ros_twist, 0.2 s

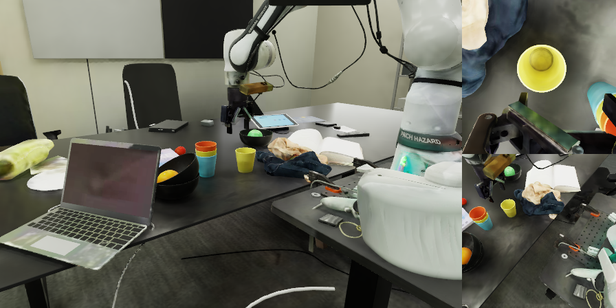R 562 168 162, 0 -3 -100, -21 98 -3, 88. Camera -333 775 418, 80 -51 -30, -54 -84 0

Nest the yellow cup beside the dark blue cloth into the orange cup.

twist: {linear: {x: -0.015, y: -0.056, z: -0.044}, angular: {x: 0.00, y: 0.01, z: -0.01}}
gripper: {position: 0.089}
